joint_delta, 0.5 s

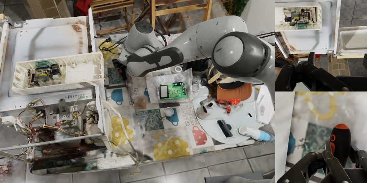R joints 0 79 33 -75 -42 155 -155, 648 9 29, 11 28 -95, 28 -93 -24, 37. L joints 3 -62 8 -161 2 127 6, 352 402 582, 49 -2 -87, 0 100 -2, 89. Camera 65 10 904, 45 -8 -89, -9 -100 4

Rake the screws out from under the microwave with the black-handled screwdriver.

R486473508472493498518463 L500500500500500500500501
